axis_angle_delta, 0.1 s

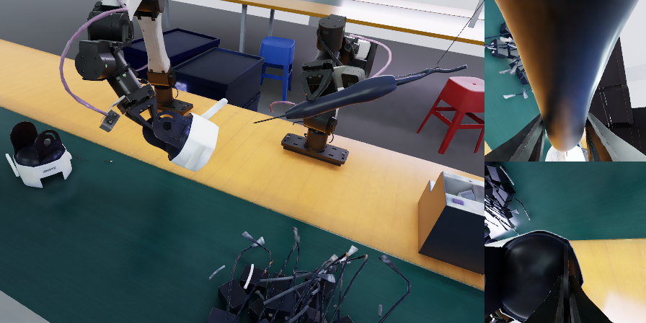R 351 -34 178, 0 62 -78, -39 -72 -57, 3. L 225 294 276, 96 14 -25, 28 -31 91, 35. Camera 881 421 580, -75 -32 -58, -44 90 7

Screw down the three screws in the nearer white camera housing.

right position: -2.2 0.9 -1.6; rotation: 0.48 0.85 -0.23 19.2; gripper: 0.0
left position: 0.0 0.0 0.0; rotation: 0.98 -0.04 0.22 0.1; gripper: 0.0
